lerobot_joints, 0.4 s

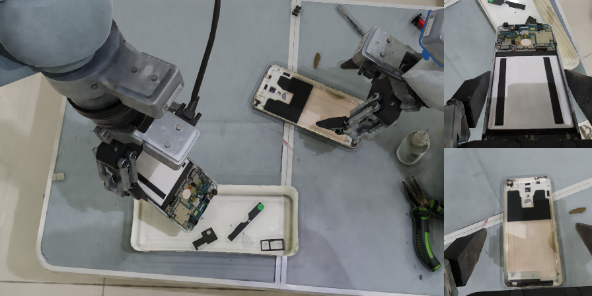R joints -27 44 -12 91 15 -39 -56, 517 -120 60, 22 58 -79, 93 -38 -1, 88. L joints -24 -43 66 -104 -17 27 73, 387 87 122, -13 -23 -96, -88 47 1, 72. Camera 147 19 872, 34 0 -94, 3 -100 1
{"right_j1.pos": -27.2, "right_j2.pos": 44.4, "right_j3.pos": -11.8, "right_j4.pos": 91.4, "right_j5.pos": 14.9, "right_j6.pos": -39.2, "right_j7.pos": -55.6, "right_grip.pos": 87, "left_j1.pos": -23.6, "left_j2.pos": -43.3, "left_j3.pos": 66.3, "left_j4.pos": -103.9, "left_j5.pos": -16.6, "left_j6.pos": 26.9, "left_j7.pos": 73.1, "left_grip.pos": 71}

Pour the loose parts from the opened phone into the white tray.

{"right_j1.pos": -27.2, "right_j2.pos": 44.4, "right_j3.pos": -11.8, "right_j4.pos": 91.4, "right_j5.pos": 14.9, "right_j6.pos": -39.2, "right_j7.pos": -55.6, "right_grip.pos": 87, "left_j1.pos": -27.4, "left_j2.pos": -45.3, "left_j3.pos": 70.0, "left_j4.pos": -105.8, "left_j5.pos": -16.7, "left_j6.pos": 30.3, "left_j7.pos": 71.9, "left_grip.pos": 52}
